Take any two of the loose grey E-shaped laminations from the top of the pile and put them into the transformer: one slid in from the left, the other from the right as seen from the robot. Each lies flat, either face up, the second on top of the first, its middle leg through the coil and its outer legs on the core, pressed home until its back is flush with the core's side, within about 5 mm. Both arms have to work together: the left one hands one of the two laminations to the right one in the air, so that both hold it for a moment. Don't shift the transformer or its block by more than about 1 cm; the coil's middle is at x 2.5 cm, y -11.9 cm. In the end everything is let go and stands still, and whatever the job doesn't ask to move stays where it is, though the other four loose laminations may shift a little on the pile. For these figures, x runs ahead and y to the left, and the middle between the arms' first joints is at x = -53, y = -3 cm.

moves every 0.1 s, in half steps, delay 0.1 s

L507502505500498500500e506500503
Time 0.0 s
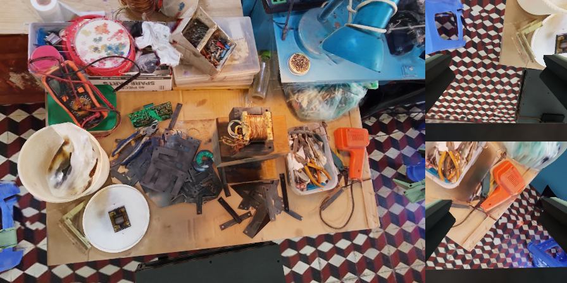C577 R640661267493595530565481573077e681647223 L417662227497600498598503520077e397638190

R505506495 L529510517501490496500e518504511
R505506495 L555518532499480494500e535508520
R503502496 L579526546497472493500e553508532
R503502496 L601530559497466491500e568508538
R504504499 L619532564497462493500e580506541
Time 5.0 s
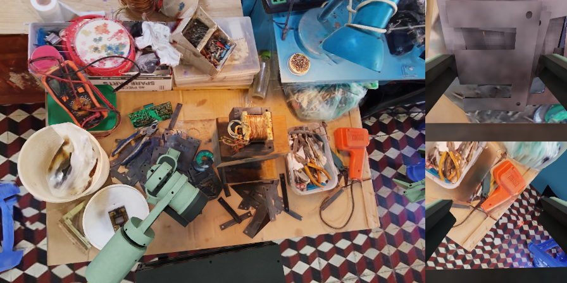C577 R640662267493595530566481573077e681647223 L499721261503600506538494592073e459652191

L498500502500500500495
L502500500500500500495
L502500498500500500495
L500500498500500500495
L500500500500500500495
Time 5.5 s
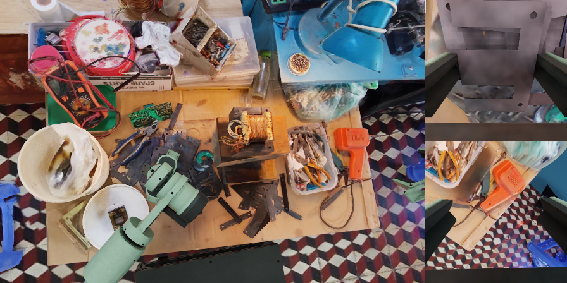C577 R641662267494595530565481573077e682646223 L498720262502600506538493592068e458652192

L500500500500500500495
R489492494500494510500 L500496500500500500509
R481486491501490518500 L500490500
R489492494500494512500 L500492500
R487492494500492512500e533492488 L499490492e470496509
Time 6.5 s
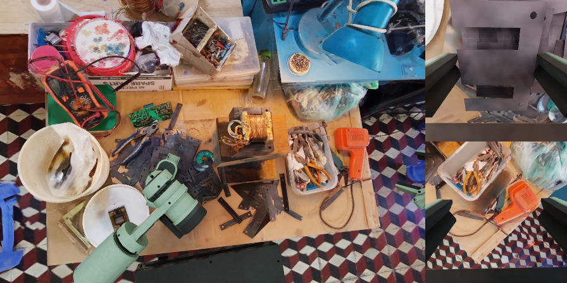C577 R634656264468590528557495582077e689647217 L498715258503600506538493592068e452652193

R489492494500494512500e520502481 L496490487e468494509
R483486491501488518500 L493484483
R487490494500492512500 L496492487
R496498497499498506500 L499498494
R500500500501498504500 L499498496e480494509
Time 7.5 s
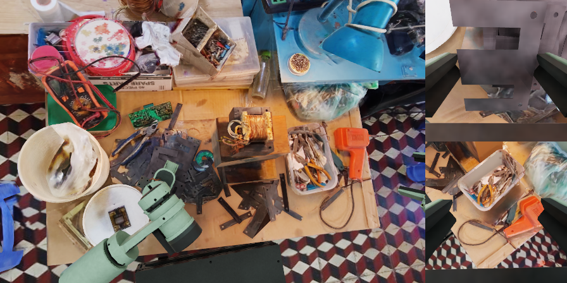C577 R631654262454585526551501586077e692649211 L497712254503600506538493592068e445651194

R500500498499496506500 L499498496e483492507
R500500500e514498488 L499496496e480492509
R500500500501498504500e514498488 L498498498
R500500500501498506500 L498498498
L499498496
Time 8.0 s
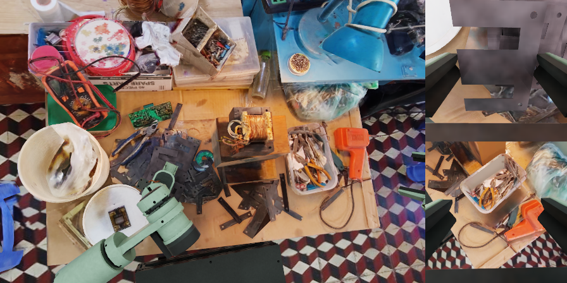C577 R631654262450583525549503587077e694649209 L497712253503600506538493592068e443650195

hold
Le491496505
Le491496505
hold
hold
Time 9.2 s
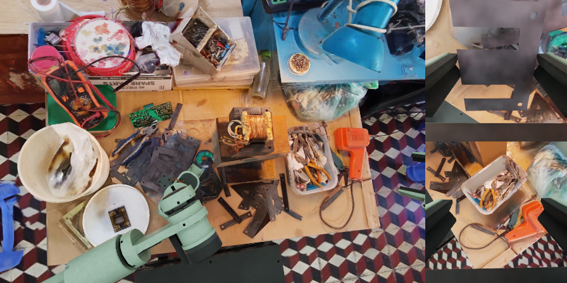C577 R631654262449583525549504587077e694650208 L517695250509600504571491570068e451637205

L637358449502596502500e588376575
L611368436503594507500e583374559
L581388435505582509500e574384542
L550416446504562511500e557408524
L524452468503536509500e534442512
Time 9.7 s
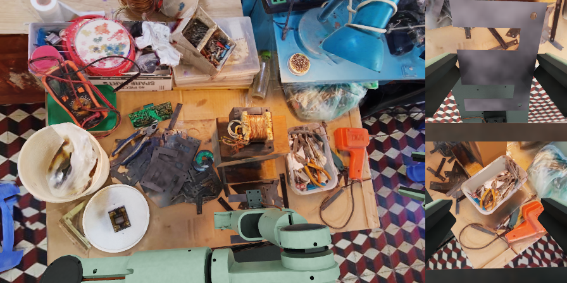C577 R631654262449583525549504587077e694650208 L544664235503600500600497496068e470611220

L508482489500512502500e511478504
hold
hold
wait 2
R487506494497498506500e495506493
R447524476487498516500e483524473
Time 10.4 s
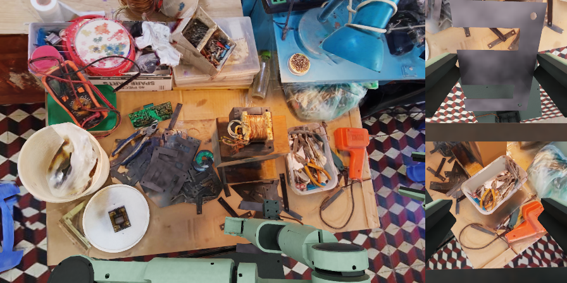C577 R630655262448582524548505588077e692652204 L546661233502600500600498490068e474605221

R397544451474500530500e463546445
R355554424463504546500e446564413
R328548403451508556500e431570384
R318530393443514561500e422564366
R320508393436522564500e415552351
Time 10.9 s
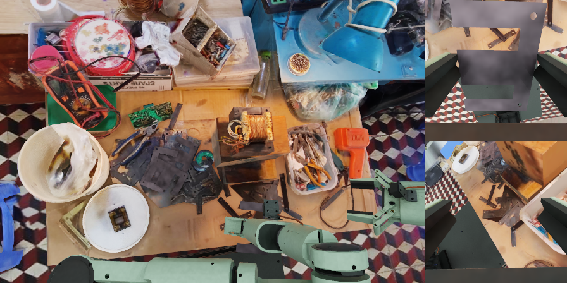C577 R590665242417556502540556573077e678664182 L546661233502600500600498490068e474605221

R332488403430526565500e410536342
R353474423428528560500e411516348
R382468445432530551500e417500361
R411470466440526542500e427490384
R438478481454520532500e444486415
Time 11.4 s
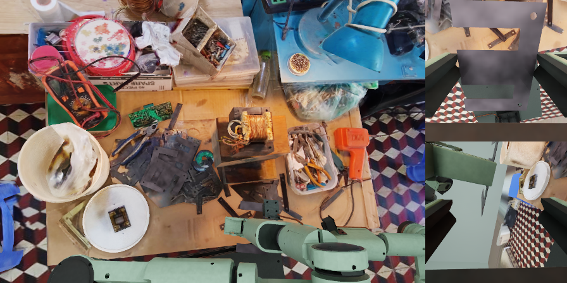C577 R554659223400507507508599513077e658670148 L546661233502600500600498490068e474605221

R465488492473512517500e468488450
R489496496489504506500e487496481
hold
hold
hold
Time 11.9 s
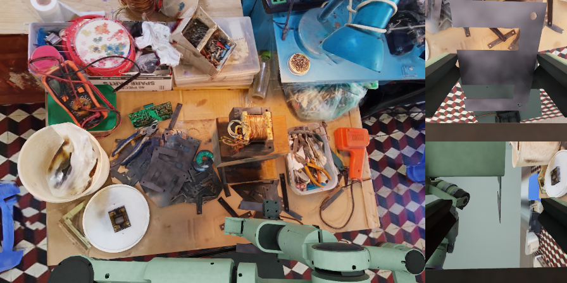C577 R550658223401500511500600501077e652668139 L546661233502600500600498490068e474605221

hold
R500502500
R500504500
R500506500
R500504500e528500505
R500502500500500500460e528500505
R500502500500500498460
R500500500500500500460
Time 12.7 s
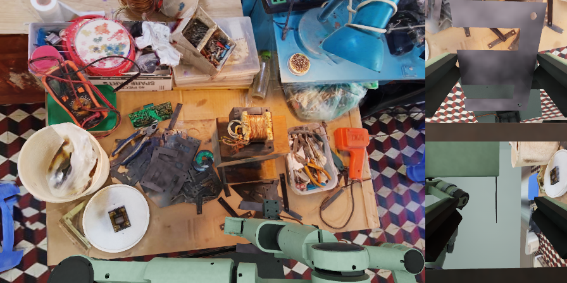C577 R550658223401500512500600500048e655668140 L546661233502600500600498490069e474605221

R500500500500500500460
R500500500500500500471
R500500500500500500486
hold
hold
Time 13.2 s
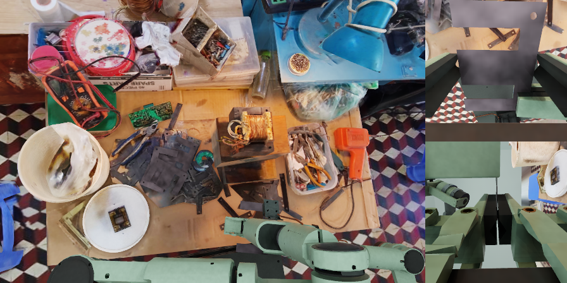C577 R550658223401500512500600500001e655668140 L546661233502600500599498490069e474605221

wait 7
L500500500500500500514
L500500500500500500507
L500500500500500500506
hold
hold
hold
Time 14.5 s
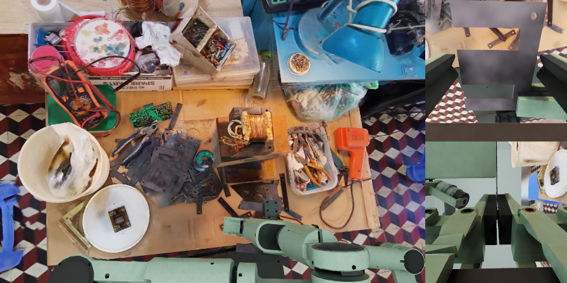C577 R550658223401500512500600500001e655668140 L546661233502600500599498490073e474604221

hold
L500488500
L500476500
L502484500
L502484500e489460514
L500476500e487450518
L497482504
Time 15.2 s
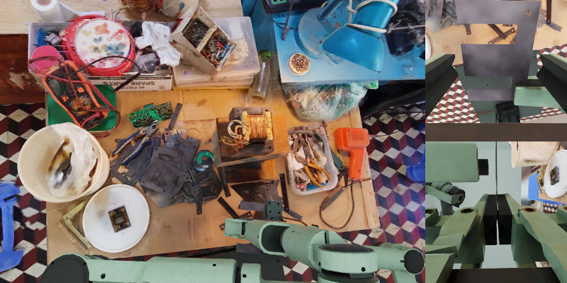C577 R550658223401500512500600500001e655668140 L545656233502600499600498491073e473600223

L500496502
hold
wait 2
R511508508500498500499e511504516
R541528532498490498499e540510560
R582536567498482498499e569514614
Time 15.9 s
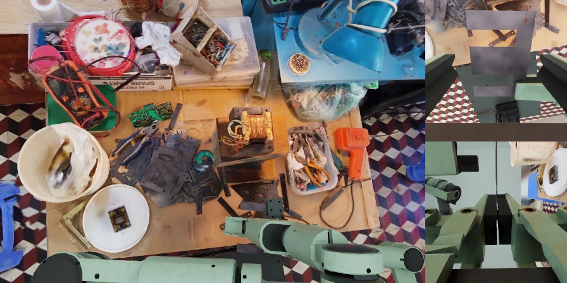C577 R554661225400501508501600499001e660668147 L545655233502600500600498490073e472597224

R616518604498482500499e585504649
R631488623500488500499e585488653
R620466615504492503499e572478631
R580468577504496503499e546480585
R531484532e516490533
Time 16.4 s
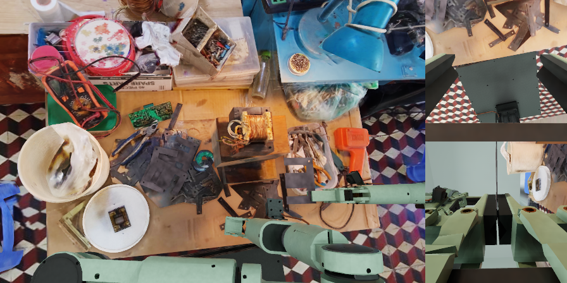C577 R583659252400500498500600500001e676667176 L545655233502600500600498490073e472597224

R505496505
hold
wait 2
R499502508e498500510
R495506528500496500499e495496538
R493508552500494500499e491490572
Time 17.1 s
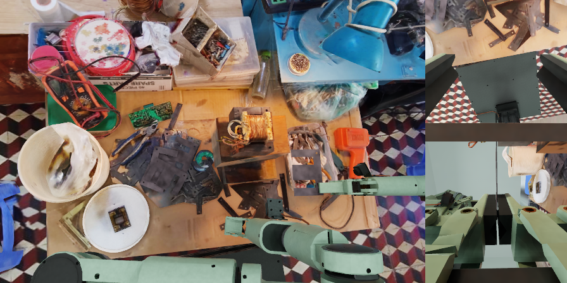C577 R583660255400500496500600499001e677665184 L545655233502600500600498490073e472597224

R491504574500494500499e488482593
R493500586502492500499e483474605
R496494589502494500499e483466607
R499488583e486464591
R501488565e487468573
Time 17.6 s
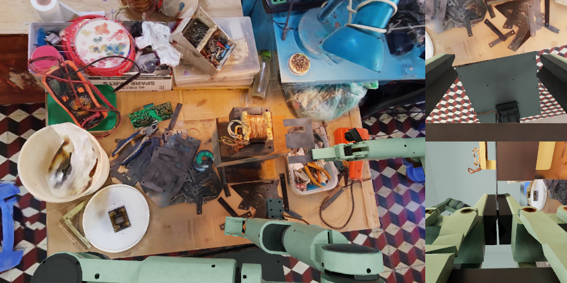C577 R581660276400500491500600500001e674660206 L545655233502600500600498490073e472597224

R501490541500498500499e492478547
R501494516e496488522
R499496504
hold
hold
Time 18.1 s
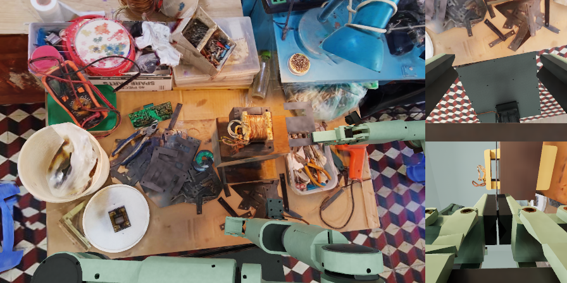C577 R581659282400500490500600500001e672657214 L545655233502600500600498490073e472597224

hold
R488500498e494502499
R464500496e482506497
R460500495e480506498
R480500497e490504500
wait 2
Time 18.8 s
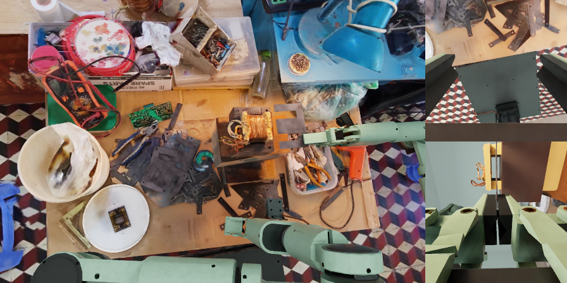C577 R576659280401500490500600500001e670658213 L545655233502600500600498490073e472597224

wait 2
R494502499 L496504501500498500500
R488504498 L491508505500494500500
R484504499 L489514506500490500500
R480504498 L484516509500486500500e474490510
R488502498 L489510506500492500500e478480510
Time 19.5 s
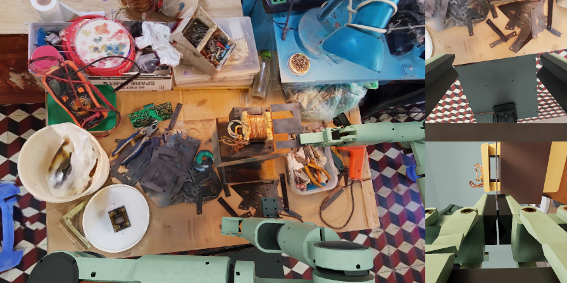C577 R573660280400500490500600499001e668658213 L543659234502600499600498498073e470598224

R488500498 L488508508502494500500
R482500499 L484516509500488500500
R488500498 L489512506500492500500
R488500498 L489510506500492500500e481492505
R482502499 L484516509500488500500e475492506
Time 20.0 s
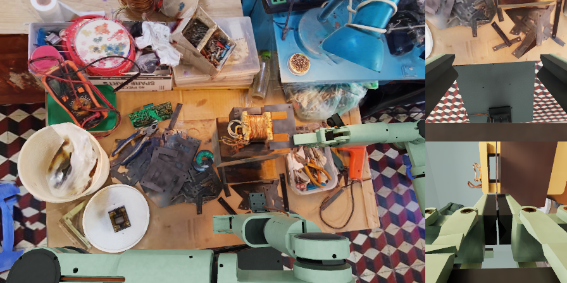C577 R569660280400500490500600500001e666659213 L540662236503600500600497505073e465598225

R488500498 L488510508500492500500
R488500498 L489510506500492500500
R480502498 L484516509500488500500
R486502498 L489512506500492500500
R486502498 L489510506500492498500
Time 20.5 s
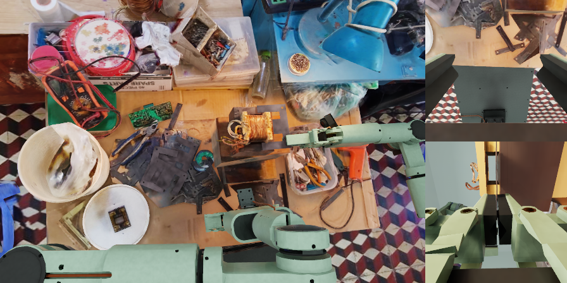C577 R565660279400500490500600500001e664659213 L536664238502600500599498514073e461598226

R480502498 L484516509500488498500e477498504
R488500498 L489512506500492500500e485490503
R490500498 L489510506500492500500
R486502500 L484514509500488500500
R490502498 L489510506500494500500
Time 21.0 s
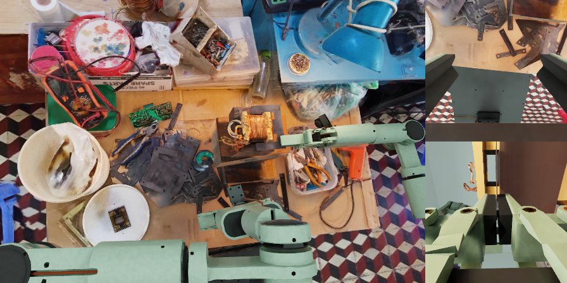C577 R562660279400500490500600500001e662659213 L533668240503600501597497524073e457599226

L489510506500492500500
L484516509498488500500
L489512506498494500500
R500500500500500500514 L489512506500492500500
R500500500500500500514 L484516509500486500500
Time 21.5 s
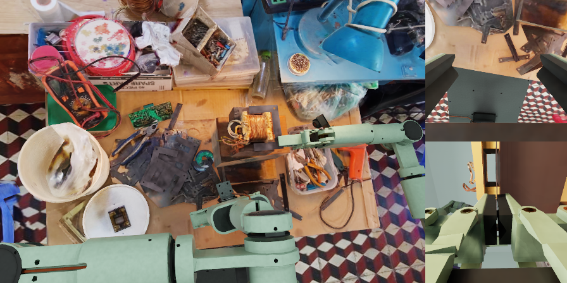C577 R561660279400500490500600500003e662660213 L530671242503600501595496531073e454601226

R500500500500500500512 L489510506500492500500
L491510505500494500500
L484516509500488500500
L489512506500492500500
L489512506500492500500
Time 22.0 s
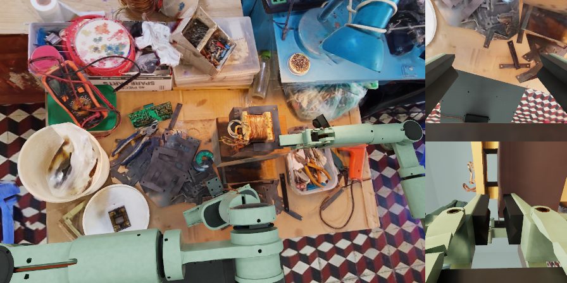C577 R561660279400500490500600500014e662660213 L526674244503600501592497540073e450603225

L484516507500488500500
L489510504500492500500
R506500501 L489510506500492500500
R514500502 L484516509500488498500
R510500502 L491512506500492498500
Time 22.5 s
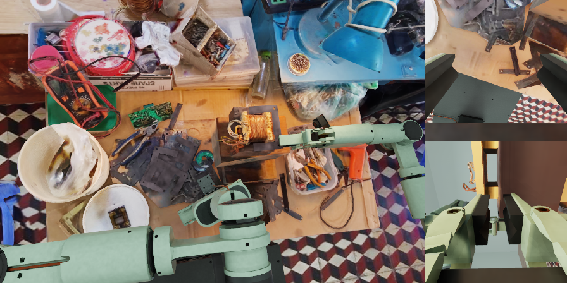C577 R562660279400500490500600500014e662659213 L523678246504600502587496549073e448606225

R512502502 L489512506500492500500
R520502502 L484516509500488500500
R514500500 L491510505500492500500
R509500508 L489510506500492500500
R512502514 L484516509500488500500
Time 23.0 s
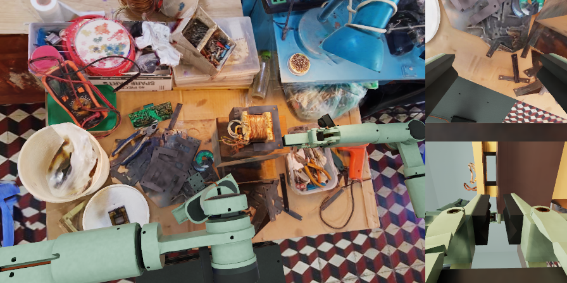C577 R565661280400500490500600499014e664659214 L521681248504600502583496555073e444608224

R508502510 L489510506500492500500
R502500513 L489510506500494500500
R498502520 L484516509500488500500
R498500514 L489512504500492500500
R500502514 L489512506500492500500
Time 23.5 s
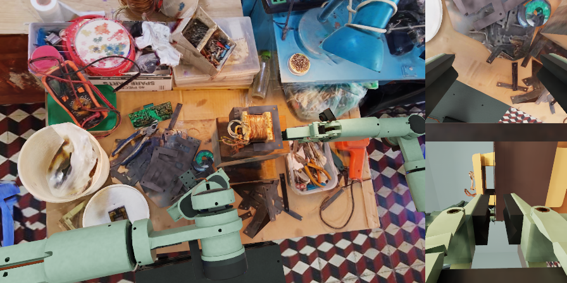C577 R566661284400500491500600500014e663657217 L517684250504600502578496562073e442610223

R498504520 L484516509500488500500
R498500514 L489510506500492500500
R498500510 L489510506500492500500
R500502512 L484516507500488500500
R499500508 L489512504500492500500
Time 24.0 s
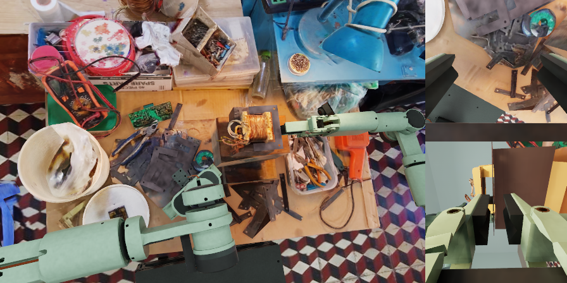C577 R566662288400500490500600500014e661655220 L513688252503600503572495570073e439612222

R496500501502500500486 L489510506500492500500
R492500499502500500486 L484516509500488498500
R496500499500500500494 L489512506500492500500
R492500499 L489510506500492500500
R486500500 L484514509500488500500
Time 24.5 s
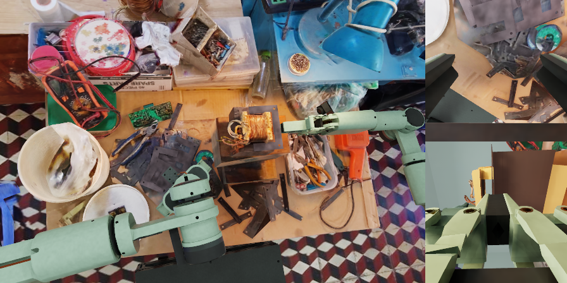C577 R565662288400500490500600500000e660655221 L510691254503600504566495575073e436614221

R490500500 L489510506500492500500
R492500499 L491512506500492500500
R488500498 L484516509500488500500
R490502498 L489510504500492500500
R490502498 L491510505500492500500
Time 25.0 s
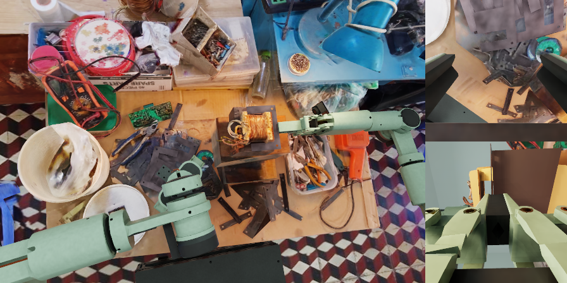C577 R562662287400500490500600500000e659655221 L507694256503600504559495581073e435616220

R488500500 L486516510500488498500
R492500501 L489512506500494498500
R494500499 L487512506500492500500
R492500499 L484516509500488500500
R494500499 L491510506500492500500
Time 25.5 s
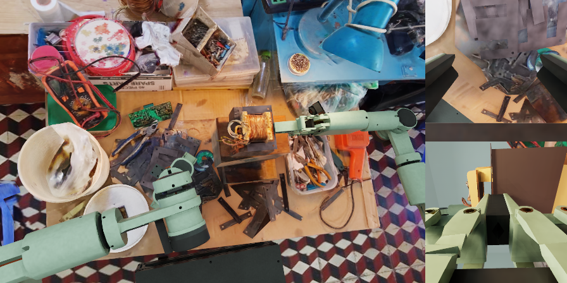C577 R560662287400500490500600500000e658655221 L503698258503600504551495586073e432618219

L489510506500492500500
L484516509500488500500
L489510504500492500500
L491510505500492500500
L484516509500488500500
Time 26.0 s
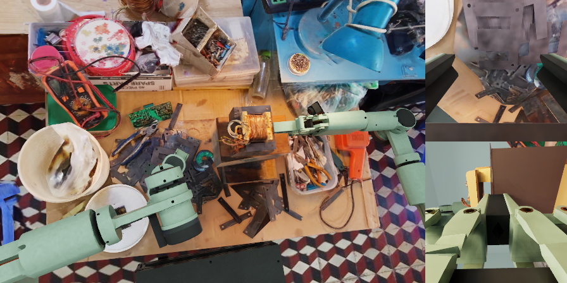C577 R559662287400500490500600500000e658655221 L501701259503600505544494590073e431620218

L489512506500492500500
R506496499 L493512503500496500500
R513492496 L493518505500494500500
R517488493500502500540 L495520505
R520486489500504500540 L497518504
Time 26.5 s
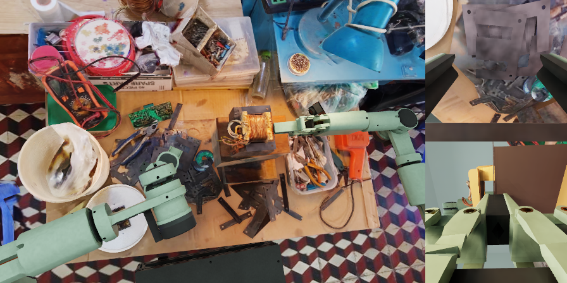C577 R561660286400500490500600500007e659656219 L498705261503600505538494592073e430621216

R517488483500506500540 L498516500
R514490478500510500526 L498516500
R506496487500506500512 L500508500
R506498487500506500505
R509490483500508500500
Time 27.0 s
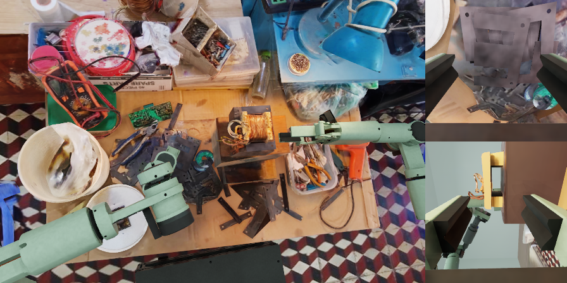C577 R564658283400500498500600500051e664660210 L497708261503600505537494593073e430623216

R507496485
R506496487500506500500
R506494487500508500500
R509496485500506500500
R506496491
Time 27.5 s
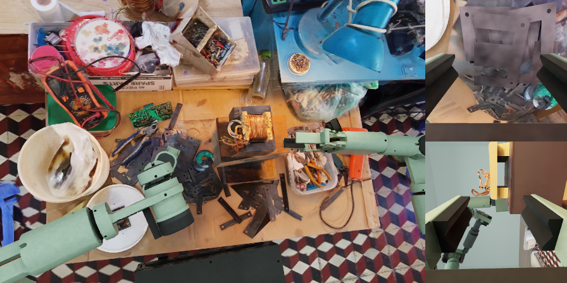C577 R566656278400500503500600500051e668663202 L497708261503600505537494593073e430623216

R503496492500504500500
R504496491500506500500
R506498489500506500500
R506496491
R505496493500504500500
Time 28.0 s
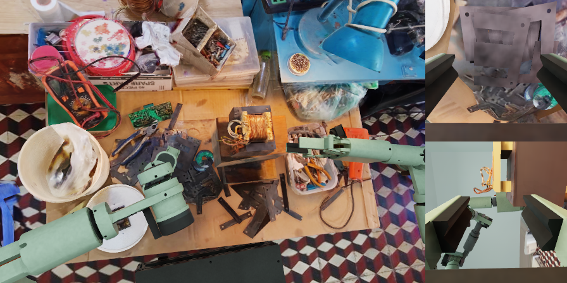C577 R567655276400500507500600500051e669665196 L497708261503600505537494593073e430623216

R503496494
R503498492
R503498494500504500500
R503498494
R503498494
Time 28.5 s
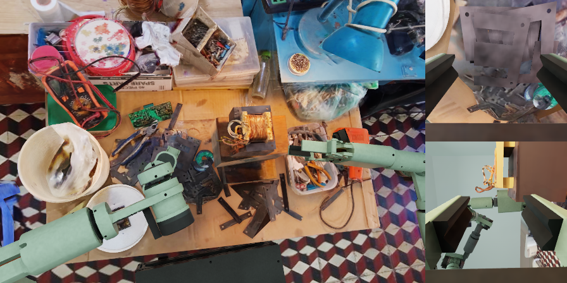C577 R568654274400500510500600500051e671666193 L497708261503600505537494593073e430623216

R503498496500502500500
R503498496
R503498496
R503498496500502500500
hold
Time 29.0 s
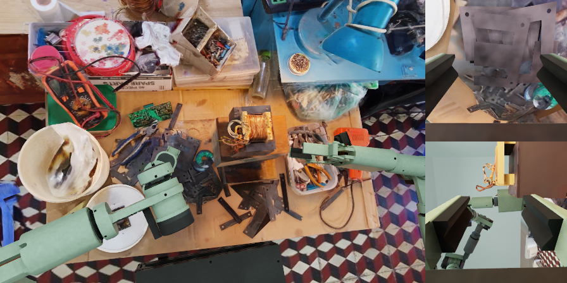C577 R568654273401500511500600500051e671666191 L497708261503600505537494593073e430623216

R501498496
R503498496500502500500
R503498496
R503498496500502502500
R503498496
